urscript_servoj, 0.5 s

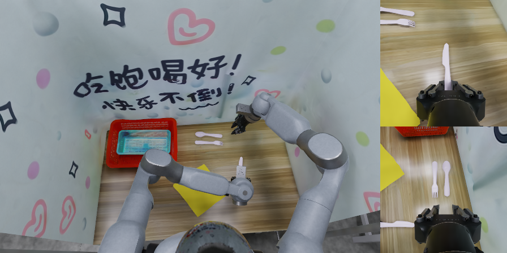R joints 27 65 -96 58 51 -14 -53, 619 -145 109, 6 31 -95, 100 -4 5, 34. L joints 4 -90 76 -87 -131 -12 -68, 394 -199 14, 42 -18 -89, -8 -98 16, 17. Camera 29 36 1257, 46 3 -89, 6 -100 0
servoj([0.4679, 1.1409, -1.6749, 1.0048, 0.8816, -0.2372, -0.9219]) # right
rq_move(171) # right
servoj([0.0770, -1.5691, 1.3266, -1.5120, -2.2847, -0.2130, -1.1822]) # left
rq_move(211) # left

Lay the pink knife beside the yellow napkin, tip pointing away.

rq_move(169) # right
servoj([0.0770, -1.5675, 1.3251, -1.5111, -2.2843, -0.2115, -1.1821]) # left
rq_move(164) # left
